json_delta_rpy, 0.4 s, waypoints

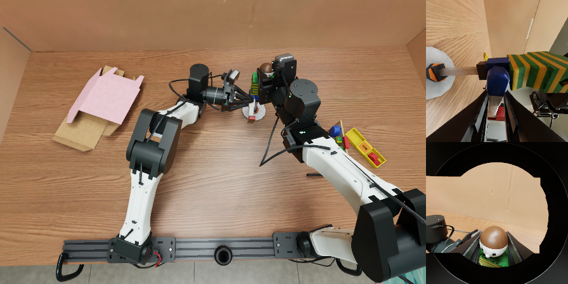R 468 -129 240, 95 24 -18, 25 -97 0, 42. L 443 -98 114, -19 -98 -4, -8 -2 100, 25. Camera 55 32 784, 35 -1 -94, -3 -100 0

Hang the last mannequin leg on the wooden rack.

{"right": {"position": {"x": 0.1, "y": -0.8, "z": 0.0}, "rotation": {"roll": -0.3, "pitch": 0.1, "yaw": 0.1}, "grip": 0.37}, "left": {"position": {"x": -0.8, "y": -1.0, "z": 2.7}, "rotation": {"roll": 0.7, "pitch": 5.9, "yaw": -0.5}, "grip": 0.16}}
